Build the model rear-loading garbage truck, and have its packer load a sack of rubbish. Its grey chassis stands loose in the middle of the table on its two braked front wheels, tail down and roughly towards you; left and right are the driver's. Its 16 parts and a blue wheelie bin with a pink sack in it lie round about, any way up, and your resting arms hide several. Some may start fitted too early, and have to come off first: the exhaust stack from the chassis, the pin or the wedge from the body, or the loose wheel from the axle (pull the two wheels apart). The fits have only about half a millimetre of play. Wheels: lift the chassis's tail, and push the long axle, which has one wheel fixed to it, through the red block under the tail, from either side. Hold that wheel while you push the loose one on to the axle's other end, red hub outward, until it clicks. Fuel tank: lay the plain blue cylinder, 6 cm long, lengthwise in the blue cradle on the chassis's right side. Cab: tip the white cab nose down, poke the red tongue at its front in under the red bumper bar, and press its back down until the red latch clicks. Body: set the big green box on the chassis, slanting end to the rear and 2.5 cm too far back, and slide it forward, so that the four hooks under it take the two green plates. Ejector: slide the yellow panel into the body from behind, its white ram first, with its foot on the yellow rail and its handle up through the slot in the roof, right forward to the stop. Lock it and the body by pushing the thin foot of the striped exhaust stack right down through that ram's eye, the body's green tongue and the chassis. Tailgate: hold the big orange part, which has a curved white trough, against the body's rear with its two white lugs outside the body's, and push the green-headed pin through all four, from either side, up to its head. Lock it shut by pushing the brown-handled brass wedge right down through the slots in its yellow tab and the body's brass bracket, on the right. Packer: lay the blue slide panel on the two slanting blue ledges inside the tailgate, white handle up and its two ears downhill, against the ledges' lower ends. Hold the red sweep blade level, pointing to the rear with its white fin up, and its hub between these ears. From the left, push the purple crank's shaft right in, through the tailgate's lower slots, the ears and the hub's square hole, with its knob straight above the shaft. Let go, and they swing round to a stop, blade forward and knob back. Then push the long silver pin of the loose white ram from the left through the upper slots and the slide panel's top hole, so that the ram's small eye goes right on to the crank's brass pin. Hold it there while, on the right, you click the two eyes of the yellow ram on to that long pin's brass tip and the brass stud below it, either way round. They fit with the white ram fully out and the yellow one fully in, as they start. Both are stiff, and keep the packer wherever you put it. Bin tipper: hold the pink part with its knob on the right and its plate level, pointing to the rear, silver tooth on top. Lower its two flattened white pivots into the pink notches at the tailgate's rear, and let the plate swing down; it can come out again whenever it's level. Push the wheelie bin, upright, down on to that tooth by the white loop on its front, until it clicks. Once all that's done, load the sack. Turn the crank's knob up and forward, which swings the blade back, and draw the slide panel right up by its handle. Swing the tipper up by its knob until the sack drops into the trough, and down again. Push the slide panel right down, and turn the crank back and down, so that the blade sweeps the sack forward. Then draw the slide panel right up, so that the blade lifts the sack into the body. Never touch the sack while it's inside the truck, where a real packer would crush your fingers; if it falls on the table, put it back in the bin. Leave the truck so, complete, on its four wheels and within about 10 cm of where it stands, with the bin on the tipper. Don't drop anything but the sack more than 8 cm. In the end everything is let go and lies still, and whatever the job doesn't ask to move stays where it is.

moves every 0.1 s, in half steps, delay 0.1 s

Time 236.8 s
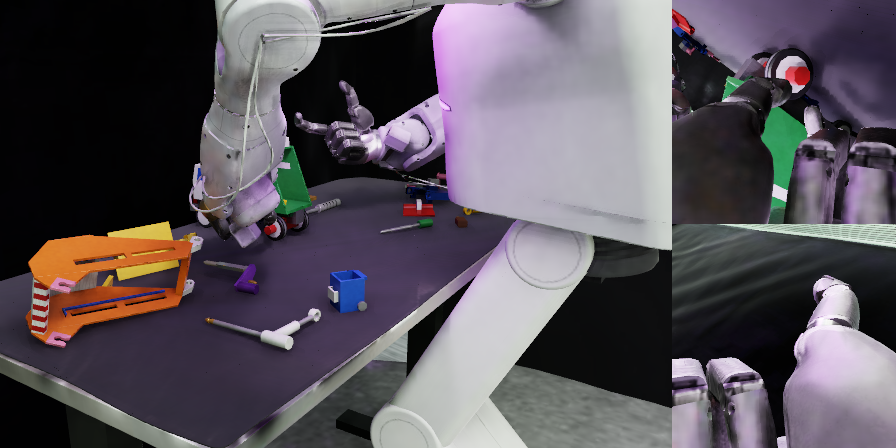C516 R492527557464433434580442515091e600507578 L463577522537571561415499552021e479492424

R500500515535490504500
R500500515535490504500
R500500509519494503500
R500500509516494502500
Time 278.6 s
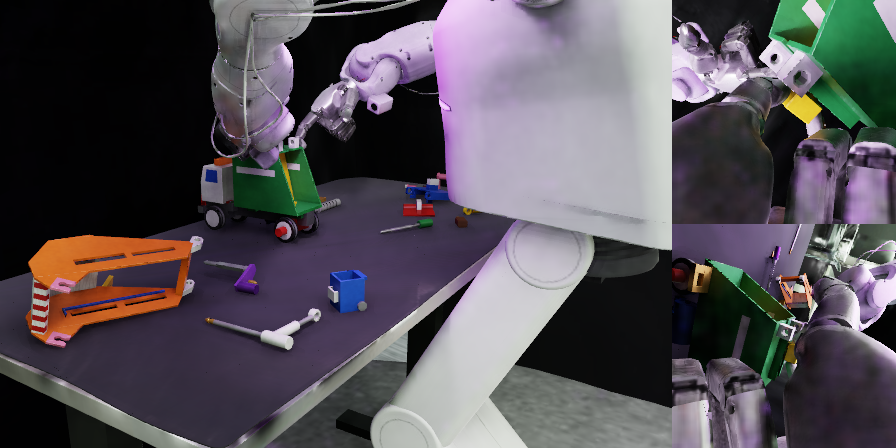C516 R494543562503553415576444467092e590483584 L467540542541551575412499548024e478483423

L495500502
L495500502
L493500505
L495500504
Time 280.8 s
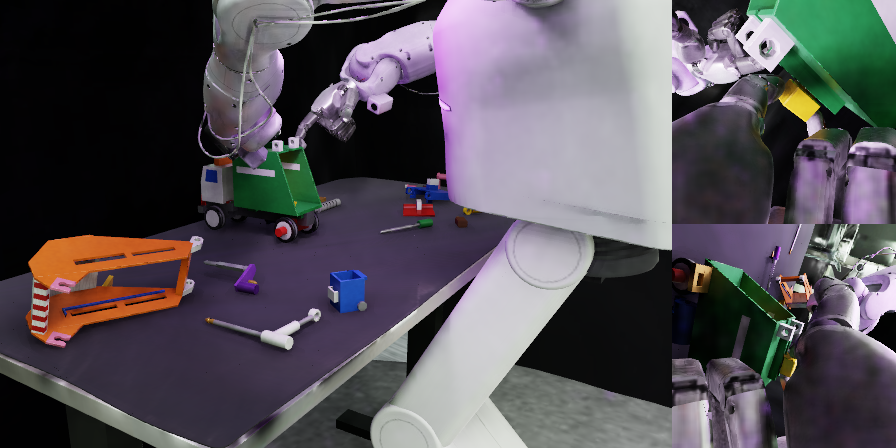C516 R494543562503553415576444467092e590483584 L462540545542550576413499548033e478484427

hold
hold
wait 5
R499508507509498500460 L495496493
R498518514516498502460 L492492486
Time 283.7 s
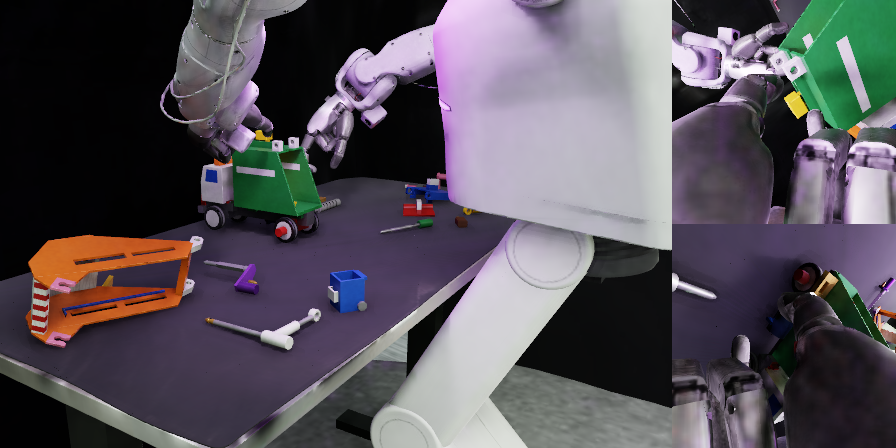C516 R491562577503590457580473447039e587482583 L462539520558552563419532549034e480476408

R497520512516498502500 L504504474491502489500
R499518513515498500500 L504504474491502489500
R499518513515498500500 L504504474491502489500
R497518512514498502500 L506504473491502489500
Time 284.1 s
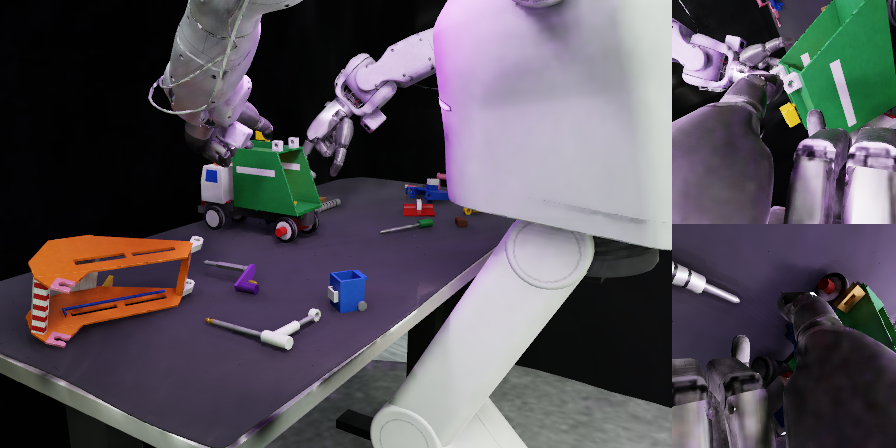C516 R491565579503594467581478446039e586482583 L463540515563551558423541548034e480475405

R497518512514498502500 L506504473491502489500
R497518512513498501500 L504504474491500491500
R497516512513498501500 L503504477492500492500
R498516510512500501500 L504504479494502492500
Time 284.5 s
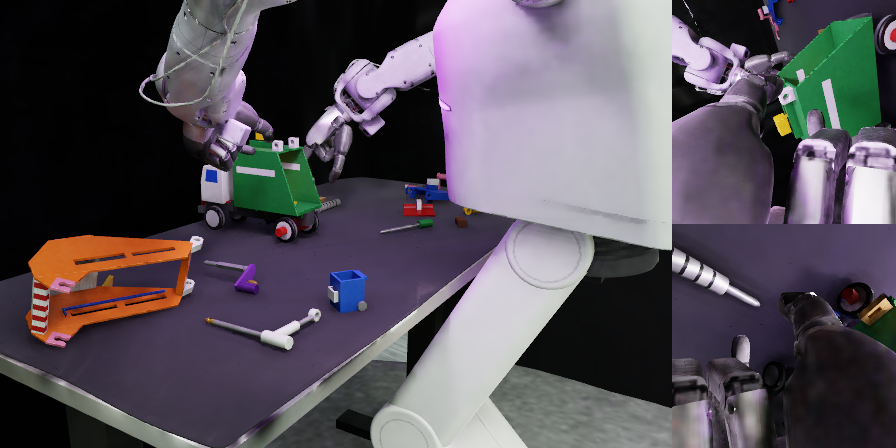C516 R490569582502598478582486445039e584483582 L465541509568550554427551546034e481475402

R500514509512500501500 L503504481494502492500
R499512507512498501500 L502502484494500492500
R498510505507498501500 L501502487496500495500
R498510505504500500500 L501502488496500495500
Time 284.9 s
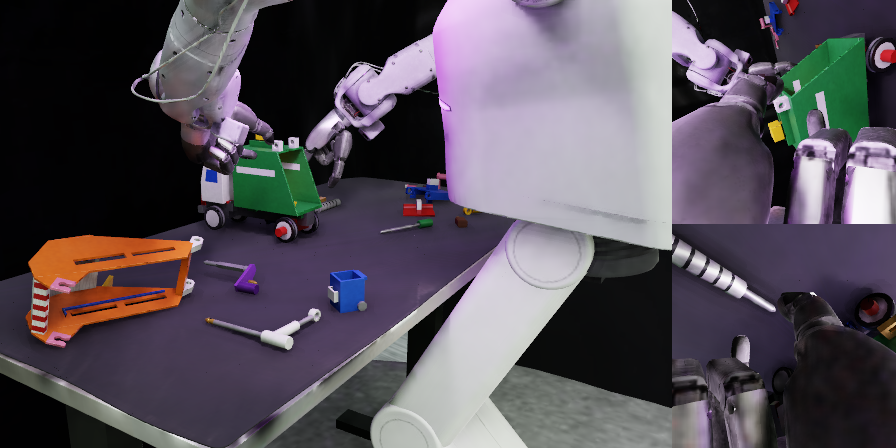C516 R490572584501599485583491445039e583484582 L466542506571548551430556545034e482474401

R499508507506500499500 L501502488496500495500
R501508506507498501500 L501502488496502495500
R500508504507498501500 L501502488496502495500
R500508504 L500500491
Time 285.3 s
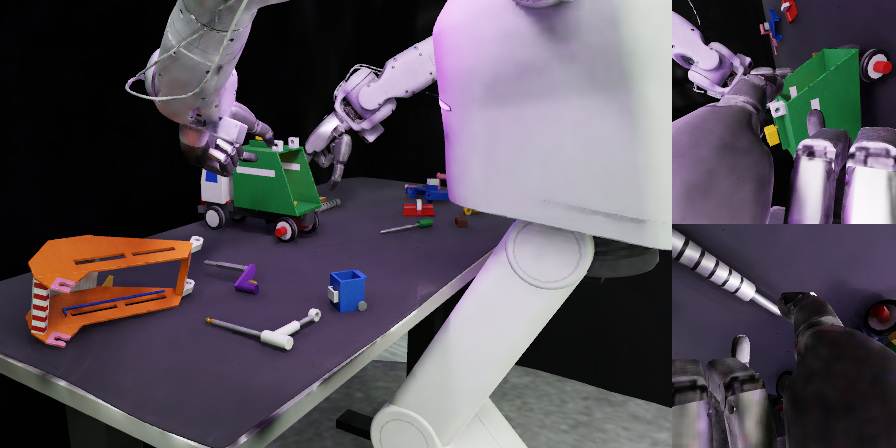C516 R490574585501600490583494445039e583484581 L466542503574547549433560544034e482474400

R497506503504500500500 L500500491497500497500
R500506504 L501502493
R499506503504500500500 L501502493498500496500
R499506503504500500500 L501502493498500496500
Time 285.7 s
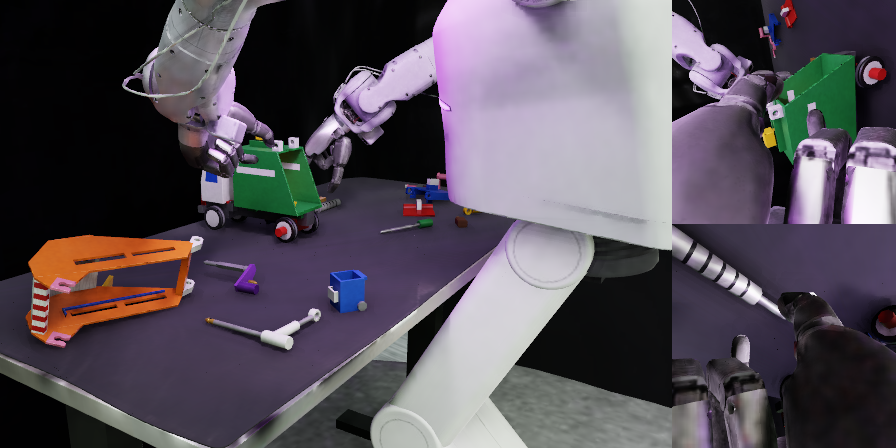C516 R489575586501600493583495445039e582485581 L466543502575546548434562543034e482474400

R499504503504500500500 L501500493497500497500
R500504504504500500500 L501500493
R500506504504498500500 L499500494498500496500
R499506503504498500500 L501502493
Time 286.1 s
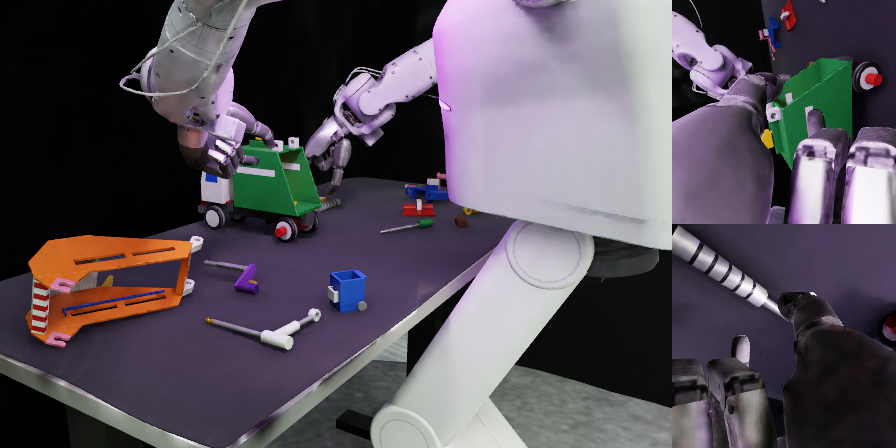C516 R489576587501600496584497445039e582485581 L467543500576545547436565542034e482474399

R499504503 L501502493497500497500
R500504504504500500500 L501502493
R500506504 L499500494497500497500
R500506500503500501500 L499500494
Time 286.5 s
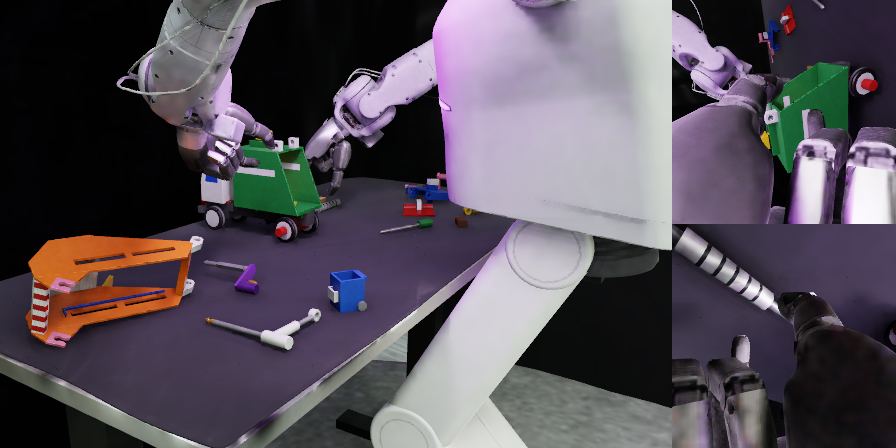C516 R489577588501600499584499445039e581485581 L467543499577544546438567540034e482474399

R500502500
hold
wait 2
R500504500
R500506500
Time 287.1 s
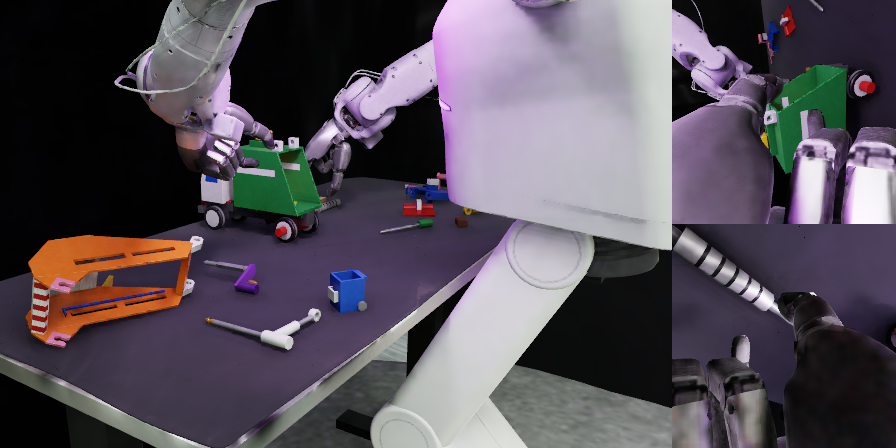C516 R489577588500600500584500445039e581486580 L467543498577544546438567540034e483474399

R500508500
R500508500
R499508498
R499504498
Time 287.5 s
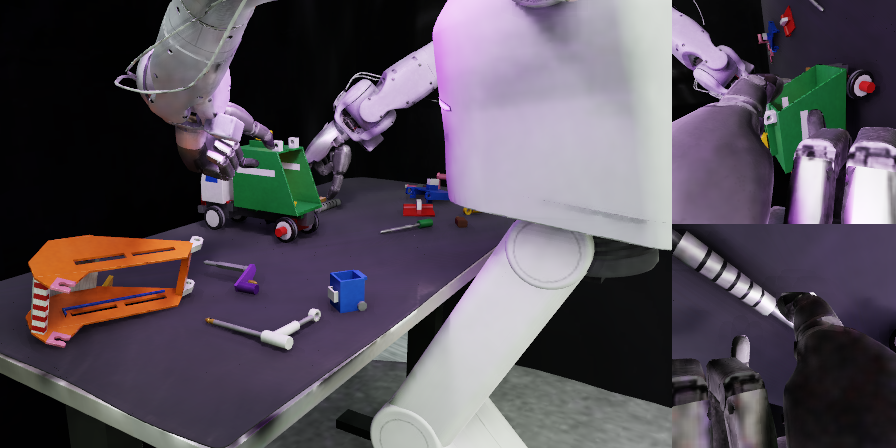C516 R489579588500600500584500445039e581487580 L467543498577544546438567540034e483473399

R500504500
R500506500
R499508498
R499508498
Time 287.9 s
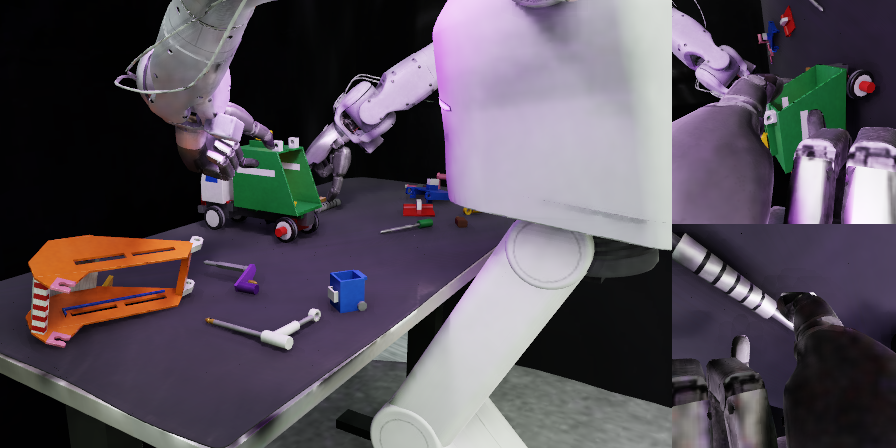C516 R489580588500600500584500445039e580487580 L467543498577544546438567540034e483473399

R500508500
R500504500
R499504498
R499506498
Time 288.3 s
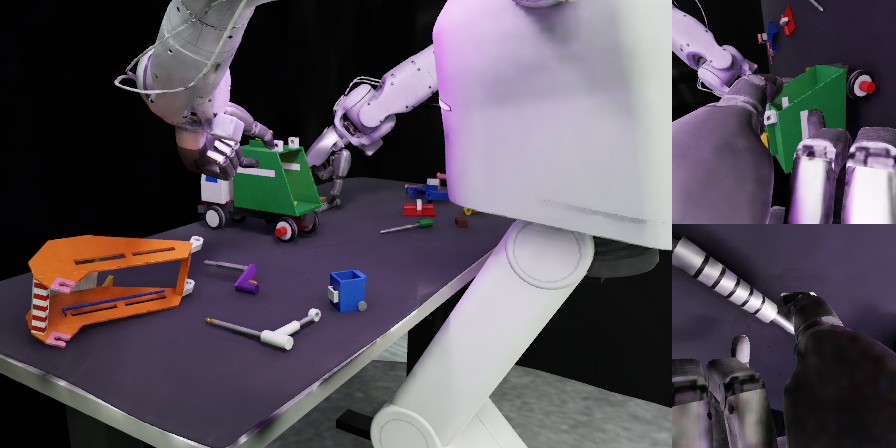C516 R489581588500600500584500445039e580488579 L467543498577544546438567540034e483473399

R500508500
R500508500
R499508498
R499504498
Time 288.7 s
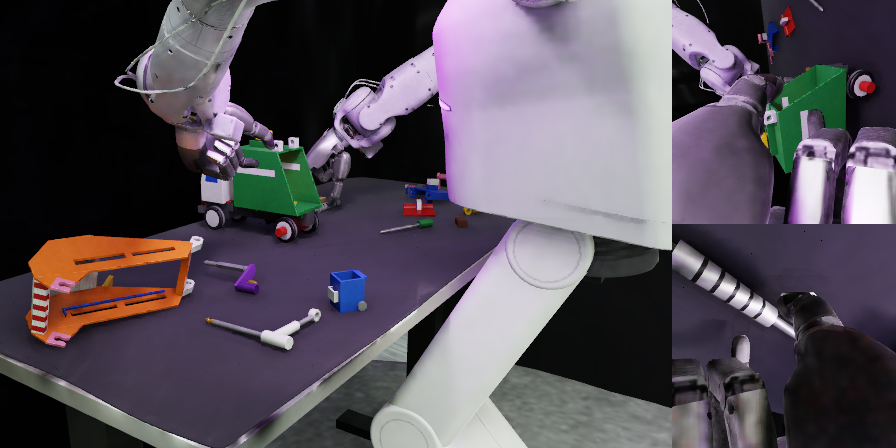C516 R489582588500600500584500445039e579489579 L467543498577544546438567540034e483473399

R500504500
R500506500
R501508497
R499508498
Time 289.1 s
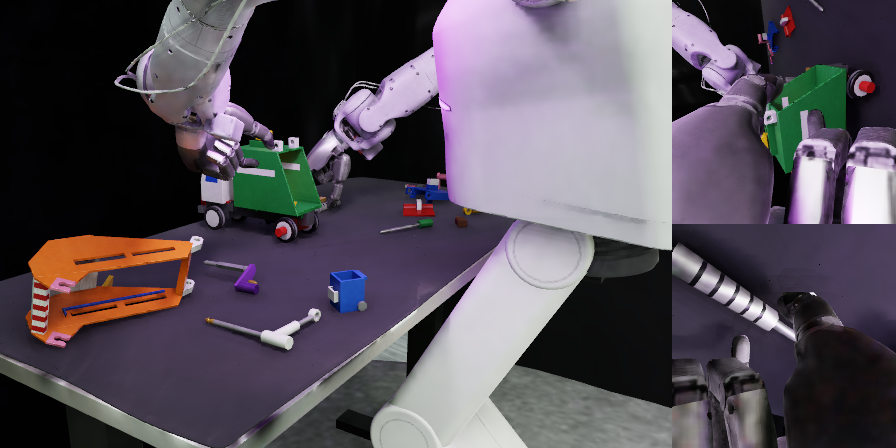C516 R489584588500600500584500445039e579489579 L467543498577544546438567540034e483473399

R500506500
hold
hold
R500502500
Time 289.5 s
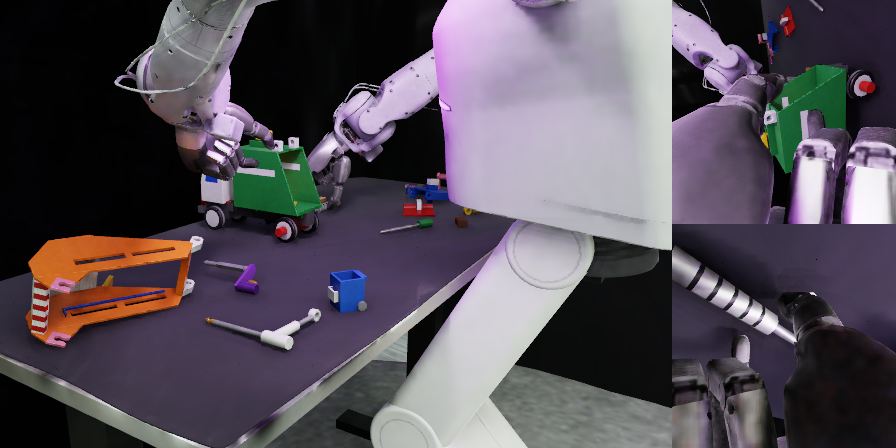C516 R489584588500600500584500445039e579490578 L467543498577544546438567540034e483473399

R500504500
R500506500
R500506500
R499504498
R499504498
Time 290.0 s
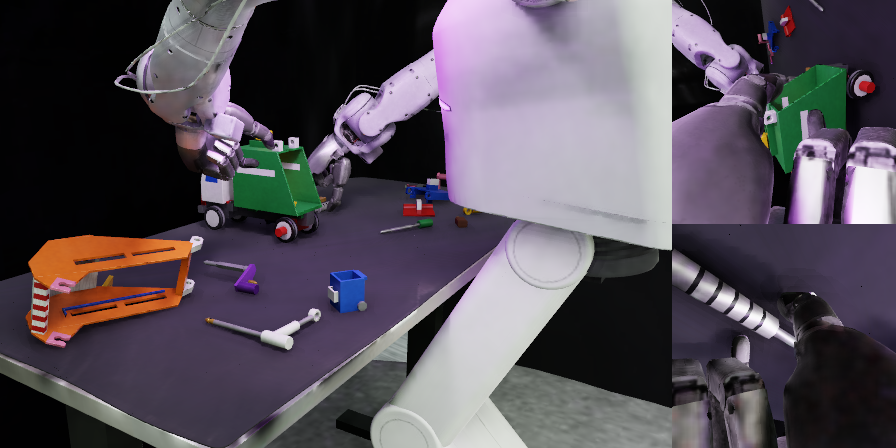C516 R489585588500600500584500445039e578491578 L467543498577544546438567540034e483473399

R500506500
R500506500
hold
R500500500
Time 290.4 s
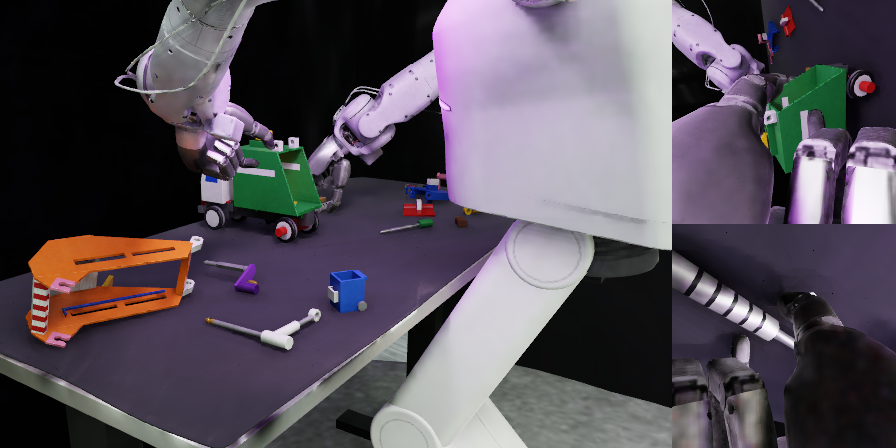C516 R489586588500600500584500445039e578491578 L467543498577544546438567540034e483473399

hold
R502498499
hold
hold
hold
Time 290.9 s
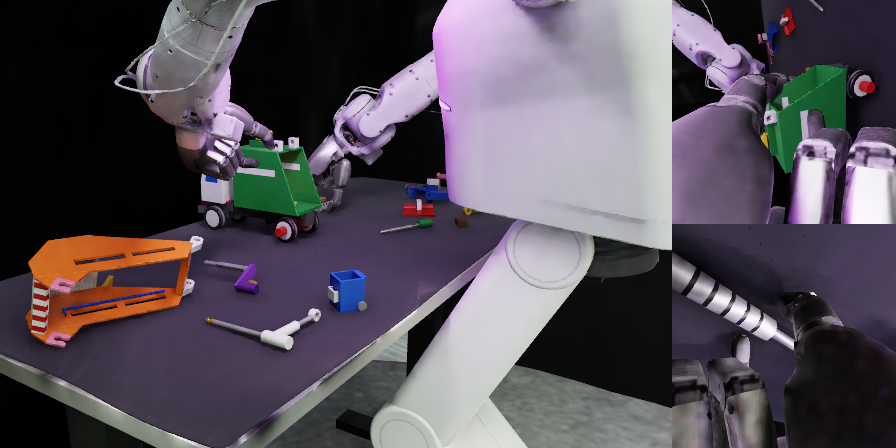C516 R489586587500600499584500445039e578491578 L467543498577544546438567540034e483473399

hold
R501500502500500500461
R501500502500500500461
R500500500500500500488
R500500500500500500488
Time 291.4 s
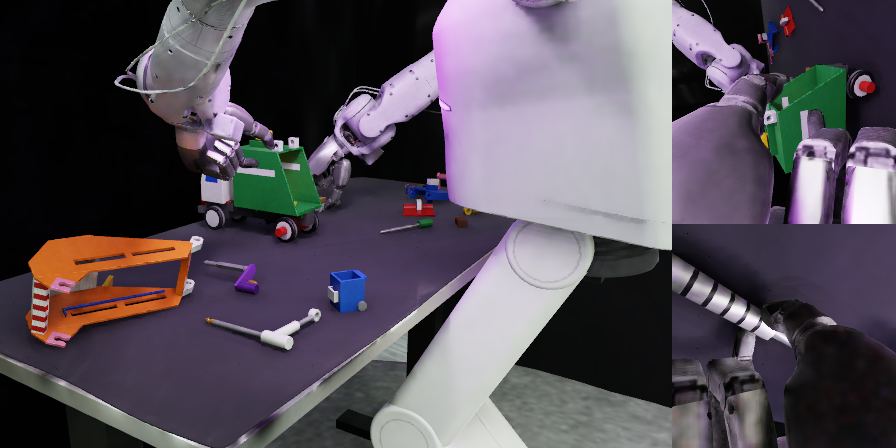C516 R489586588500600500584500445014e579490578 L467543498577544546438567540034e483474399

R500500500500500500488
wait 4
R500488500 L506500504505498491500
R500476500 L510500507509496485500
R501470502 L511500506510494483500
R500476500 L510498507509496485500
R498478496495502502490 L507500506506496489500
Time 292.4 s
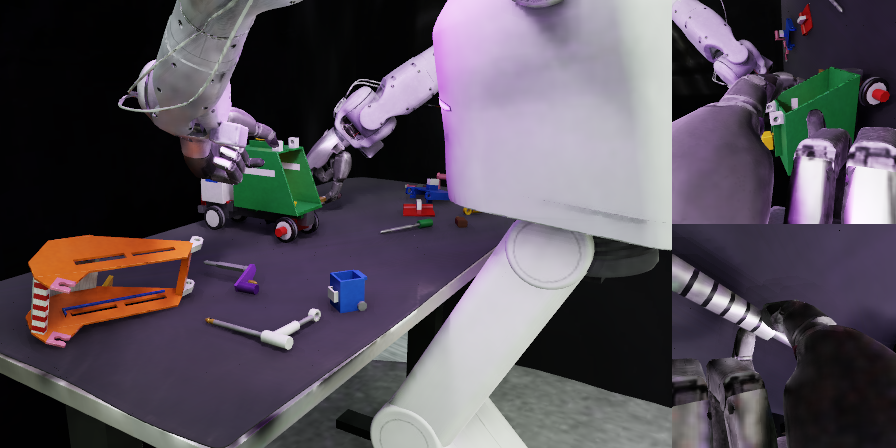C516 R489581588500600500584500445014e580488580 L469543500580532551444571543034e482476399

R500476489491502504490 L507500506506496489500
R500474489488502503490 L507500506508496488500
R500474489488502503490 L507500506508496488500
R499474487489502505490 L507500506506496489500
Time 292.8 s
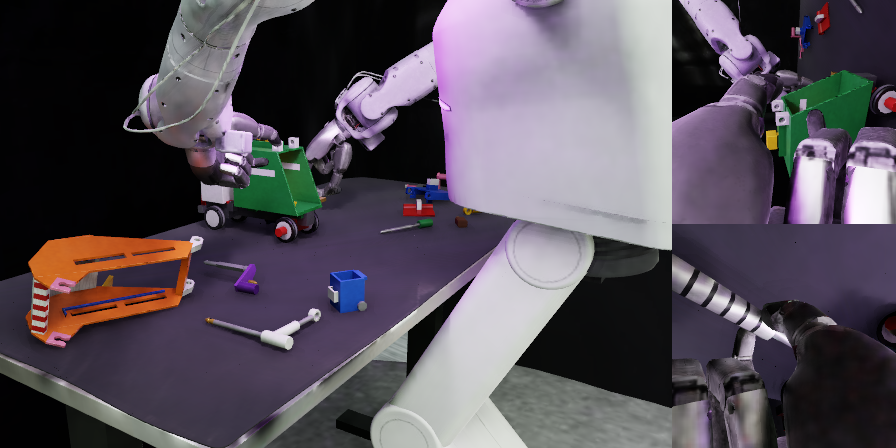C516 R489576585498600492583497444014e583486581 L470543501581522555449574545034e482477399

R501484493493502503490 L505500502504498494500
R500486491491502504490 L505498502505498491500
R500482485486502504490 L507498506508496488500
R499478483485504505490 L508500508507496486500
